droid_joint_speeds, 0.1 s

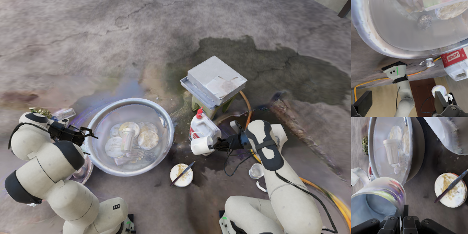R joints -12 -43 0 -164 55 104 -27, 315 -185 327, 9 79 -60, -9 -60 -80, 5. L joints 21 9 19 -118 -34 70 -11, 357 424 304, -24 -86 -45, 89 -38 25, 88. Camera -110 9 1282, 55 -2 -84, -4 -100 0

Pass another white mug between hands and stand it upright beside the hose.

[-0.18, 0.02, -0.13, 0.13, -0.44, -0.13, 0.01, 1.00, 0.00, -0.01, 0.02, 0.06, 0.22, 0.14, 0.12, 0.00]
